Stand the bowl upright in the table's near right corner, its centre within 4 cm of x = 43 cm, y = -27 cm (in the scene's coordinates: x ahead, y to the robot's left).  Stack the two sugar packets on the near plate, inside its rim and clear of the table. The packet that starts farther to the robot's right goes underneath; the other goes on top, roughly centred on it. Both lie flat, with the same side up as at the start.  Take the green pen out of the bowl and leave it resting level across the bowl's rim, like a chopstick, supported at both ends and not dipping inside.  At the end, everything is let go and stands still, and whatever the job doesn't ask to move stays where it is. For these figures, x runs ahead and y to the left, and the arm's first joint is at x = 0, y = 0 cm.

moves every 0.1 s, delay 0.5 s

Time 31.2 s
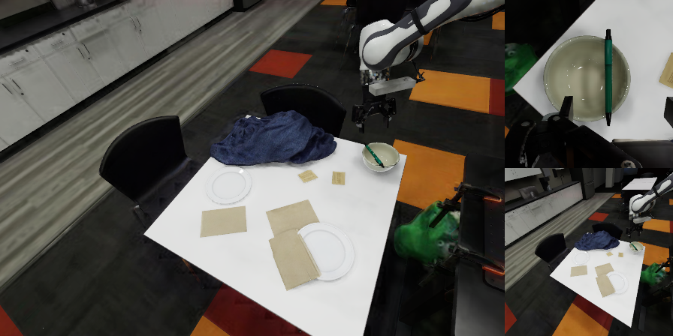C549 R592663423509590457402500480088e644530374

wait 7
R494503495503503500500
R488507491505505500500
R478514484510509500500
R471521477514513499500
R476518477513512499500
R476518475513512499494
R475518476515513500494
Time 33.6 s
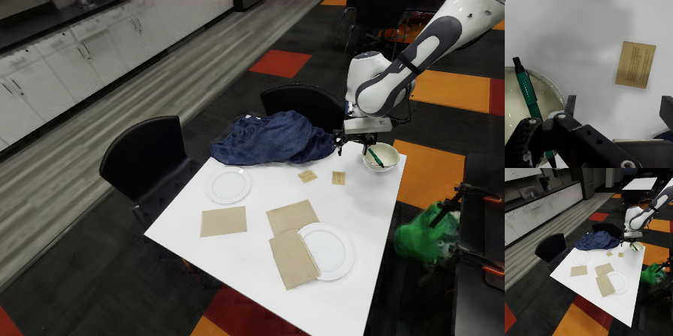C549 R570677408501599483401503510080e628526366

R494506491506504501500
R495507491505503501500
R495507491505502501500
R494508490505502501500
R494508490505502501500
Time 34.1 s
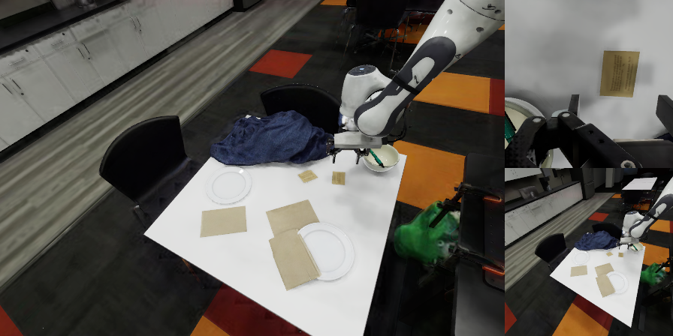C549 R564680404501600493402503520076e621527361

R496508491504502501500
R498507493503501501500
R500506494
R500506495
R500506495
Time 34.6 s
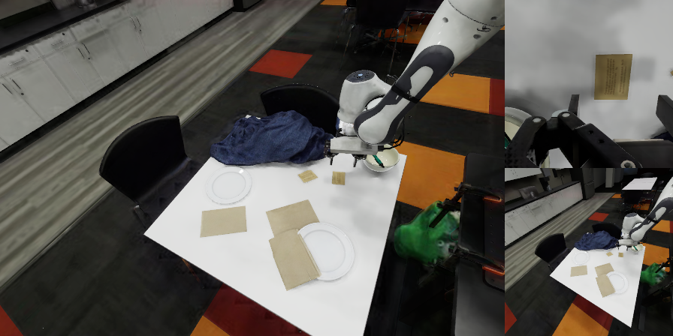C549 R562681403501600498403502523076e618527358

R500506495
R500506494
R500505496
R499503498
R499502499
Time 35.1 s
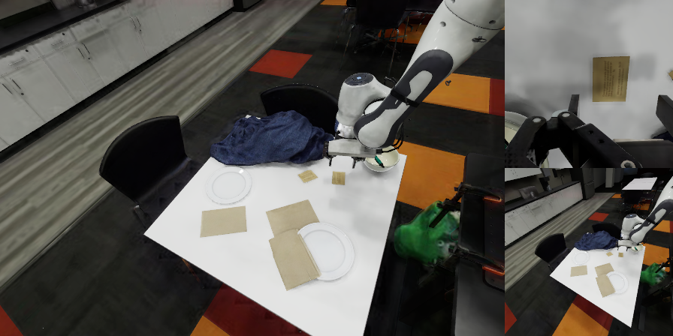C549 R562681402502600500403502525076e616527357

R498500500
hold
hold
hold
hold
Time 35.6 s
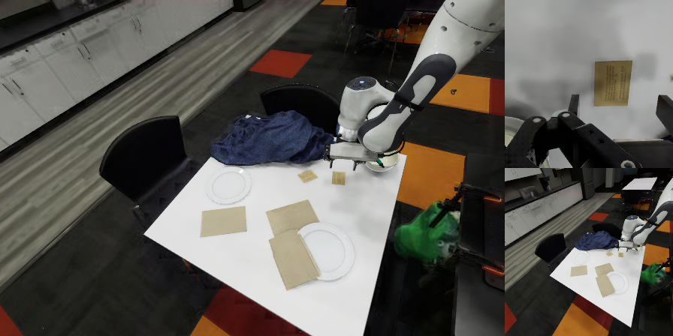C549 R562683401501600501403501524076e616527357

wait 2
R500503502
R500506502
R499508502
R498510502
R498512503
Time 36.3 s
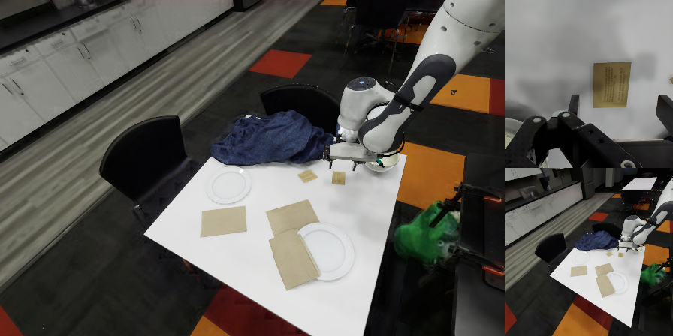C549 R562683400501600501403500524076e616527357

R498511503
R498512504
R498512504
R498511505
R498512505
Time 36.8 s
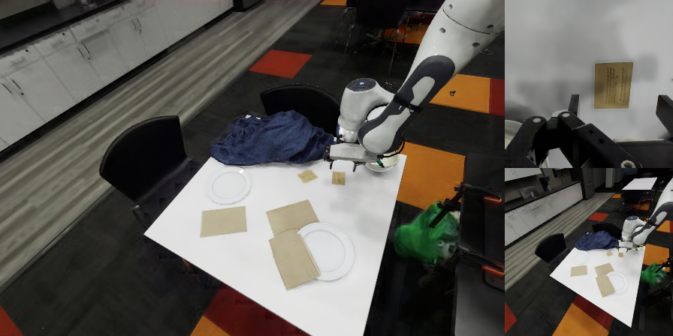C549 R562685400501600500403501525076e616528358

R498512505
R499511505
R499512505
R499512506
R499512506
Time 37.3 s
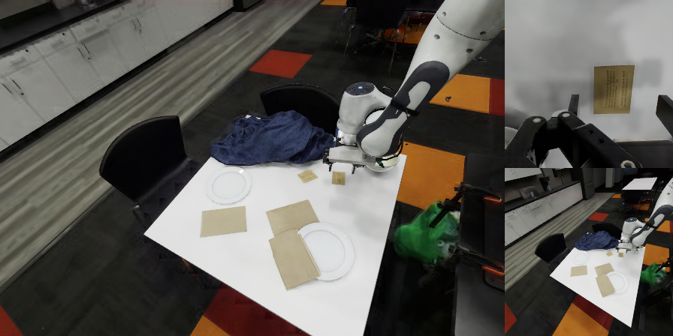C549 R562688401500600500403500525076e615531359

R500512506
R500512506
R500511506
R500512506
R499512506
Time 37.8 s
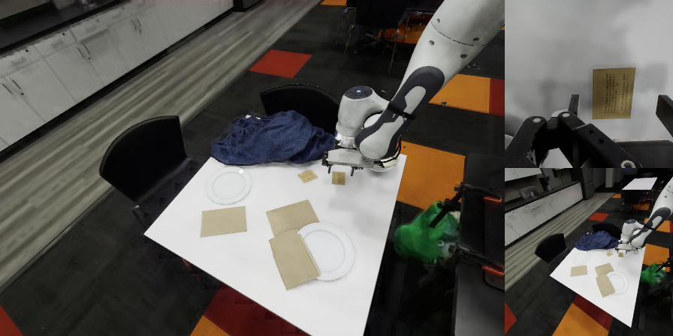C549 R561691401500600499403500525076e614534360

R499512506
R500512505
R500513505
R500511505
R500510505
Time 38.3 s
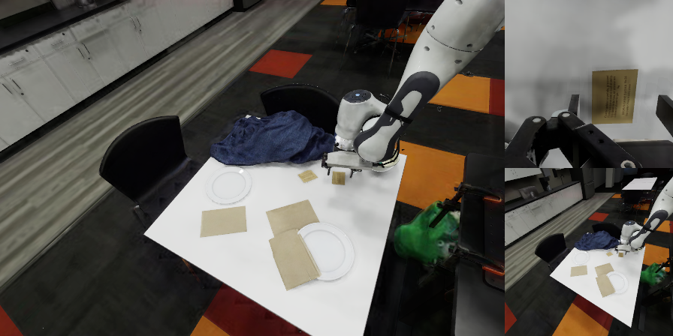C549 R561694401500600499403500525076e613536361

R500509505
R500508505
R500508505
R500508505
R500508505
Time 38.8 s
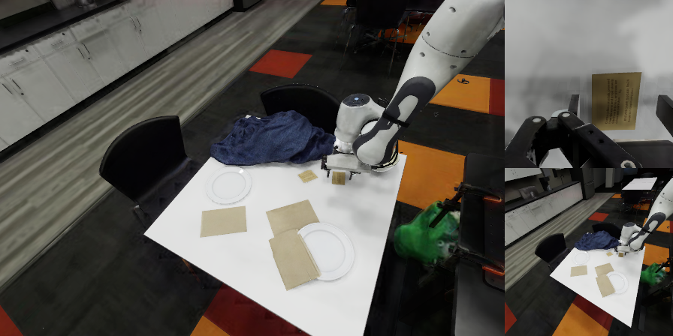C549 R561697401500600499403500525076e612539362

R500508505
R500508504
R500508504
R500508504
R500508505
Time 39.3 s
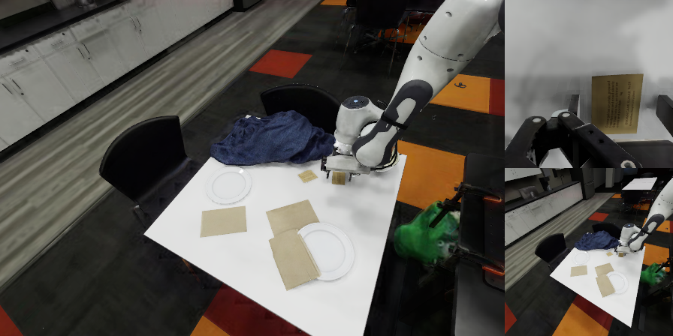C549 R561699401500600499403500526076e612541362

R501509505
R501510505
R501512504
R501513504
R501515504
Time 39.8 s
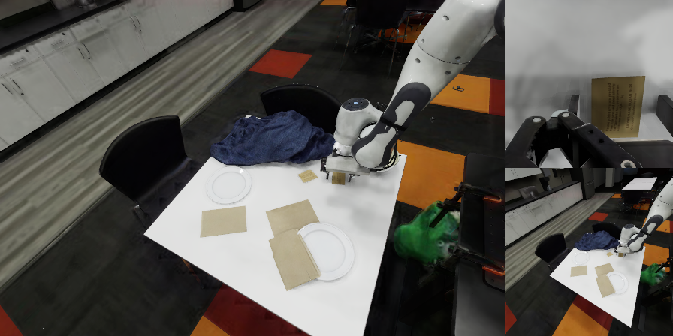C549 R561700401500600499403500526077e611542363

R500500500500500500500
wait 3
R500500500500500500495
R500500500500500500495
R500500500500500500491
R501501499500500500495
R501501499500500500490
R502500498500500500494
R502500498500500500488
R502501497499500500493
R502501497499500500460
R504499495499500500460
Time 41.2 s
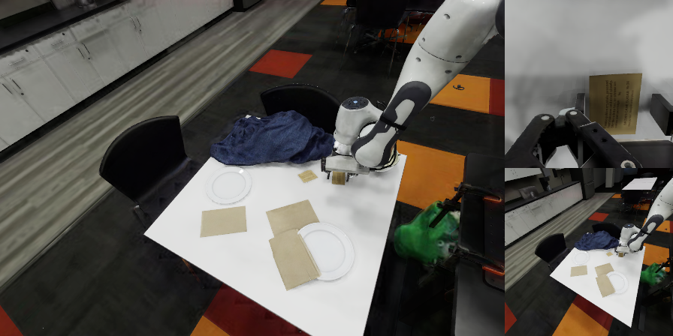C549 R560700402500600499403500526066e611541363

R504499495499500500460
R504500495499500500460
R504500495499500500460
R504500495499500500460
R504500495
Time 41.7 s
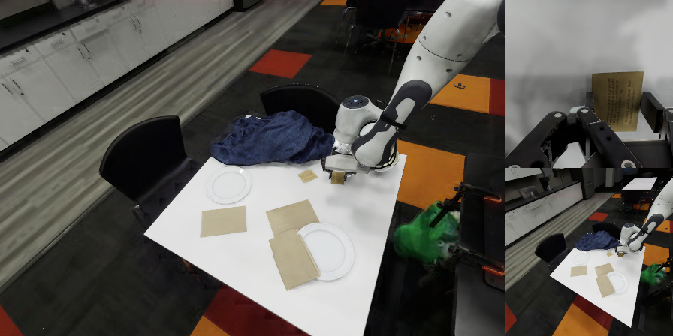C549 R560699402499600499403500526047e612541362

R504500495
R504500495
R504500495
R504493495499497500490
R504486495499494500490
R503478493499486500490
R503471491500479499490
R503468487500475499490
R504469483500472498490
R504473478499471498490
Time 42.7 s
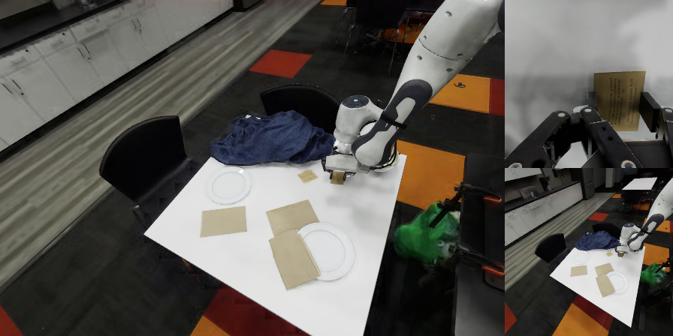C549 R560699402499600499403499525046e612540362

R505476474499471497490
R504481470499471497490
R503485467499471497490
R502488464500471497490
R501490464500470497490
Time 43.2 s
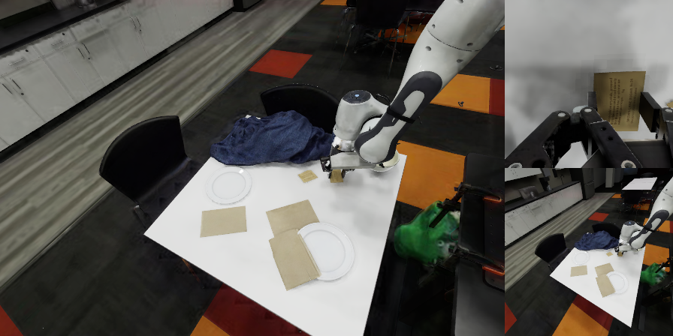C549 R557692399497600500400497497046e614535362

R500491465501470497490
R499491466501470497490
R498491466501470497490
R497491466502471498490
R497491467502471498490
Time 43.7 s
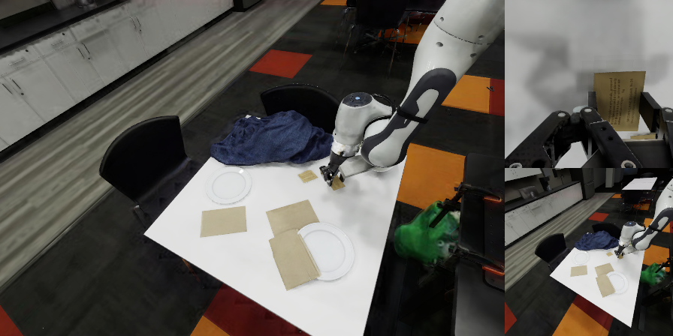C549 R554689388497600498407497464046e615532360

R497491467502470498490
R497491467502470498490
R497491468502470498490
R497491468502470498490
R497492469502470498490
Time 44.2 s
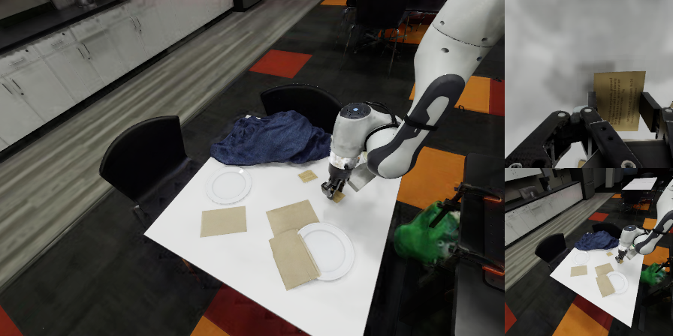C549 R550689375498600498425497434046e613531357

R497492469502470498490
R498492470502471498490
R498493470503471498490
R498494470503470497490
R498494470503470497490
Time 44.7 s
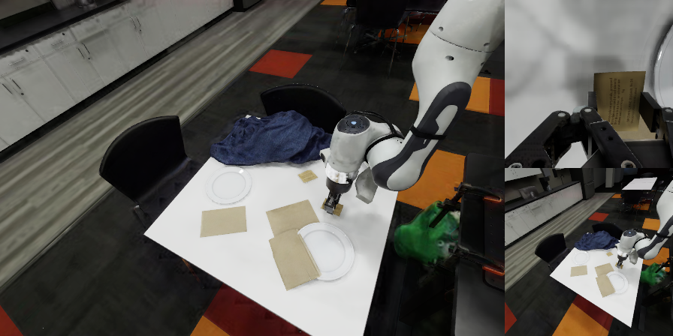C549 R546688361498600497453497412046e610530354

R498495470503470497490
R497496470503470497490
R497497471503470498490
R497500472503470498490
R497503474503470498490
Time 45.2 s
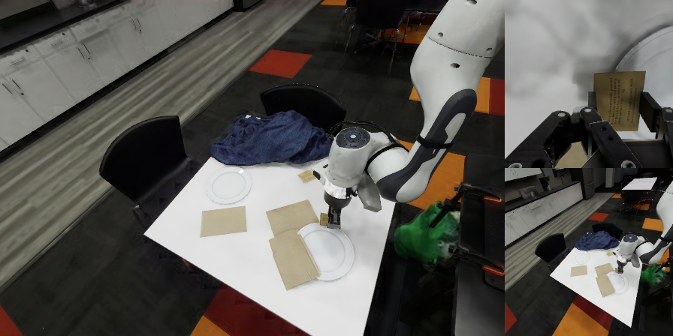C549 R542687349498600497486497401046e608530351

R499509478503474497490
R499514484503479497490
R498515490503484498490
R497516496503489498490
R497516500503493498490
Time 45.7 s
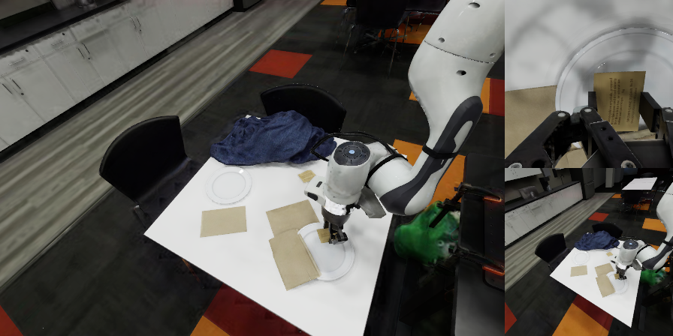C549 R538686336498600497521498402046e605530348

R498515503503495498490
R498515505503496498490
R499513505503496499490
R499512505503496499490
R499512505503497499490
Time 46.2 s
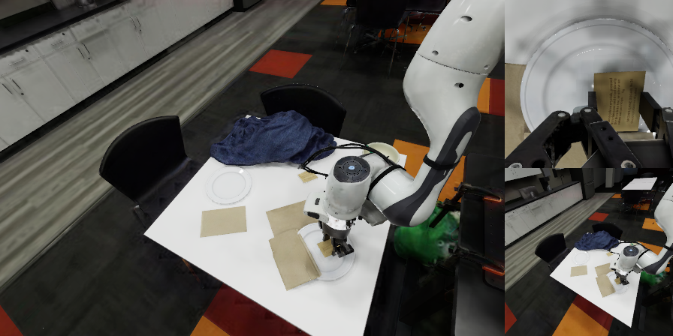C549 R538690330499600497536497407046e603533347

R498509504503497499490
R497507504503497500490
R497504504503497500490
R497503504503497500490
R498503504503497500490
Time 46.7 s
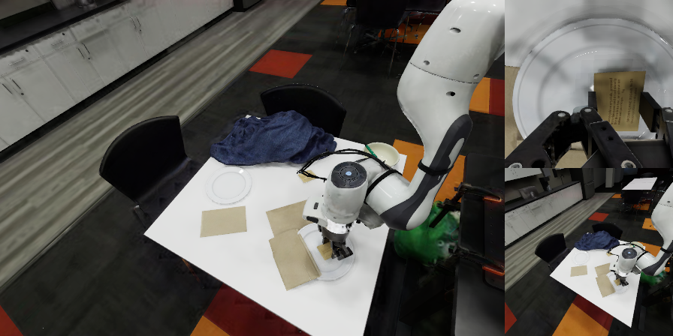C549 R538694330500600497537497407046e601536347

R498503504503497500490
R498502503
R499502502
R499501501
hold
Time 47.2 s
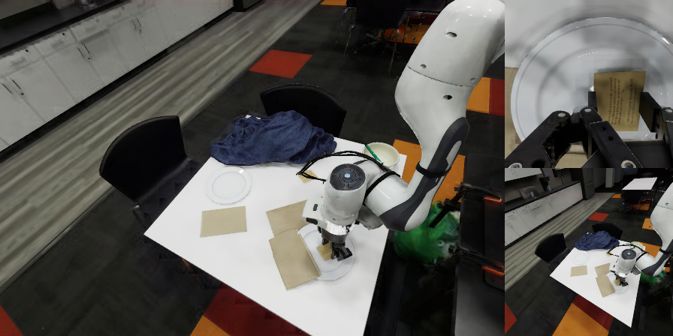C549 R538695330500600498538498407046e600537347

hold
R501501500
R501503500
R501504500
R500504499
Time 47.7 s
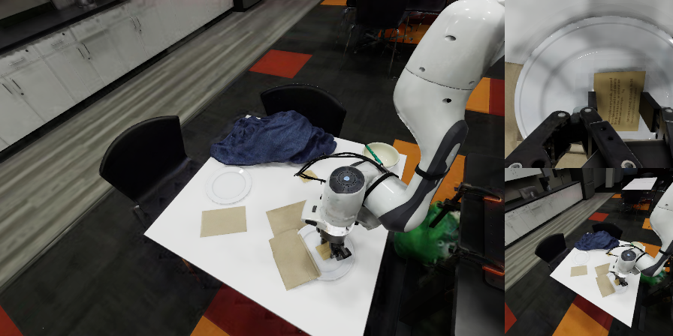C549 R538696331500600500540500408046e599538345

R499503499500501500523
R499502499500501500523
R499501499500501500523
R499500499500501500517
R499500499500501500507
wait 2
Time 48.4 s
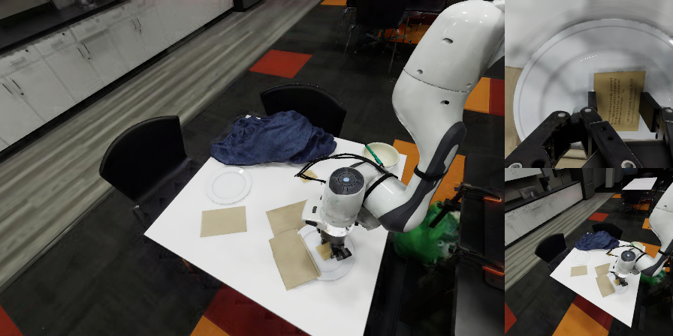C549 R538697331501600500540499408053e599538345

hold
hold
hold
hold
hold
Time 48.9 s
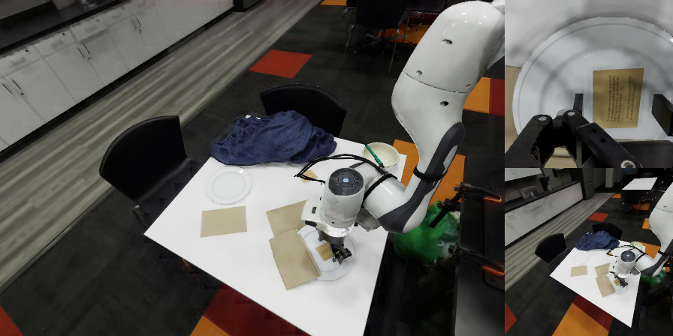C549 R538697331501600500539500408070e599538346

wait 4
R500493500
R500487500
R499478512
R499470524
R500472538
R503479547
R505487550
R504492548
R502495546
R500497544498498499500
R499499544498498499500
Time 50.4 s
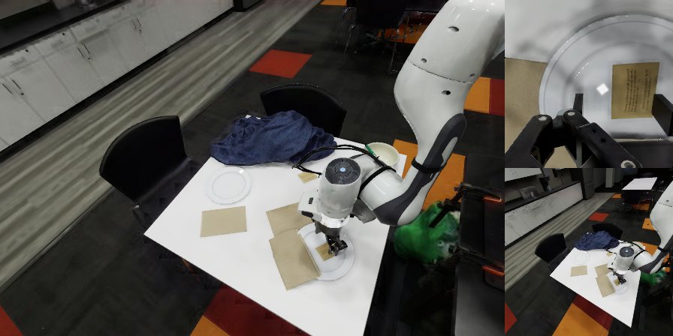C549 R535692339499600501538501407070e602536348

R498501544497498499500
R497502544497498499500
R496503544497499499500
R496503545497499499500
R496503545497499499500
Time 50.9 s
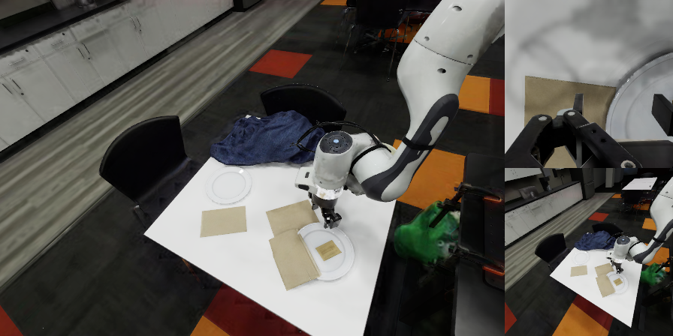C549 R535690359499600502538502407070e608536356

R496503545497498499505
R495503545497498499505
R495503545497498499500
R496502530496498499500
R496502527496499500500
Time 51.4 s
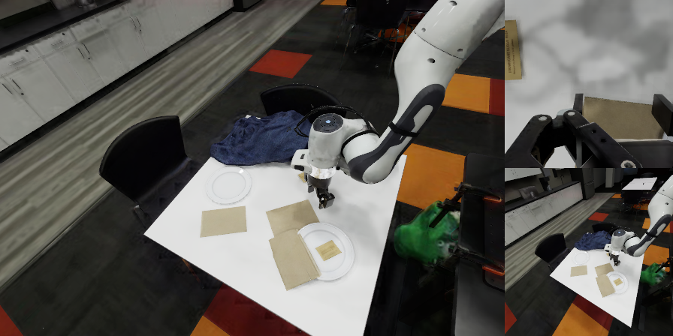C549 R534691377500600503537503407070e611541362

R496502524496499500500
R497501525497499500500
R497500523497498500500
R498500520497498500500
R498500513496498499500
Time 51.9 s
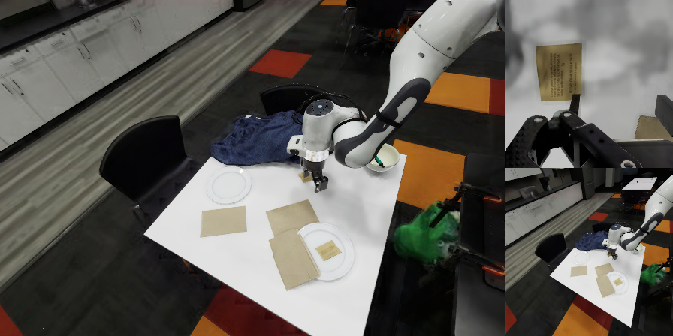C549 R533691393500600503537502407075e614546367

R499500510496499499500
R499500509496499500500
R499499509496499500500
R500499509496499500500
R500499510496498500500
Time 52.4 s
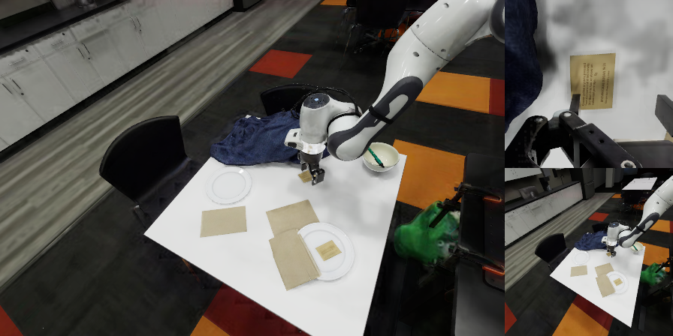C549 R532692401500600503537503407075e614550369

R500499509497498500500
R501499506497498500500
R501499503496499500500
R502498501496499500500
R502498500496499500500
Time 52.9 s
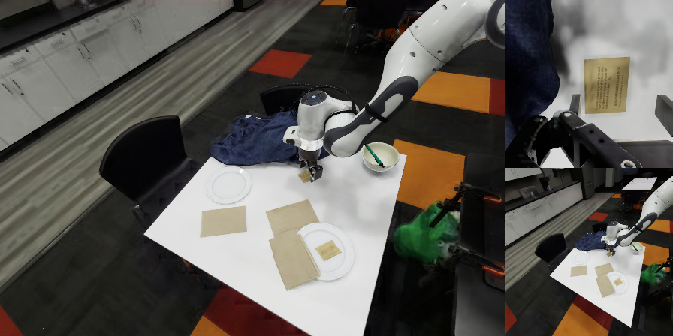C549 R532692405500600503537502407075e615552369

R502498500497498500500
R501498499497498500500
R501498500497499500500
hold
hold
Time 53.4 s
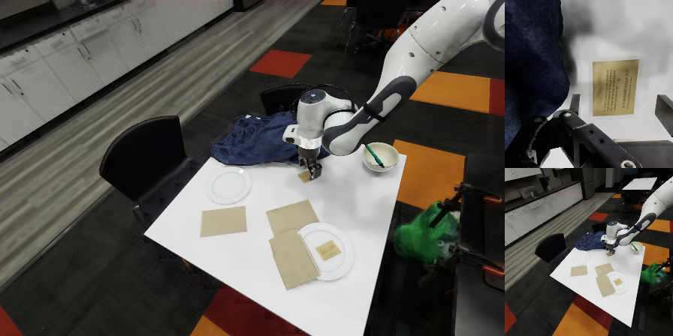C549 R531693407500600503537503407075e615553370

hold
hold
hold
hold
hold
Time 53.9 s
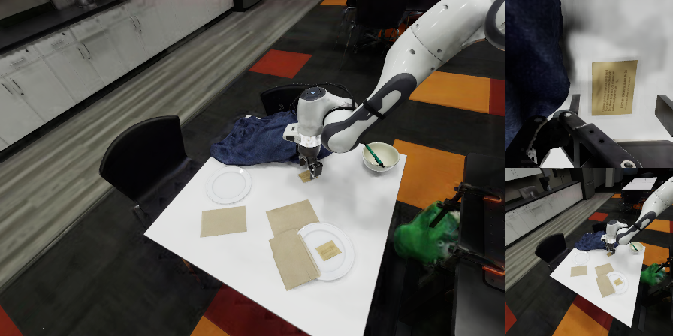C549 R532692407500600500538500408075e616553371

hold
R501502501
R501505501
R501507502
R502509503
R502510504
R502510504
R502510505
R501511505
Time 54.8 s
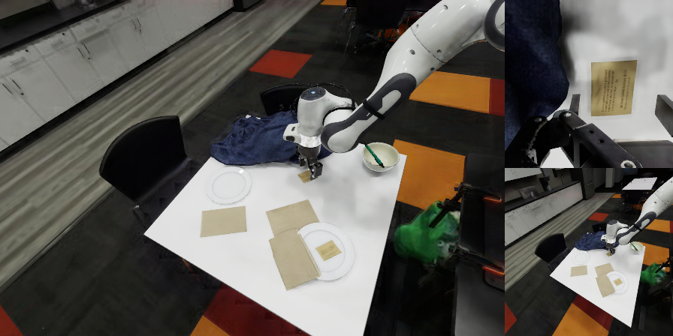C549 R532693406500600499538499408075e616554371

R501510505
R500511505
R500511505
R499509505
R499508504
